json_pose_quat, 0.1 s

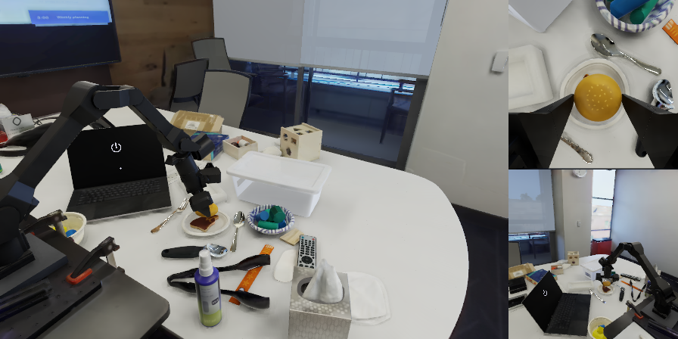R 473 -91 70, 22 -20 -96, -66 -75 1, 70. Camera -146 -633 616, 77 45 -45, 51 -86 0
{"arm": {"position": [0.473, -0.091, 0.070], "rotation": [0.056, 0.926, -0.347, 0.139], "gripper": 0.070}}

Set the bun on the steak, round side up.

{"arm": {"position": [0.470, -0.081, 0.070], "rotation": [0.048, 0.925, -0.351, 0.136], "gripper": 0.065}}
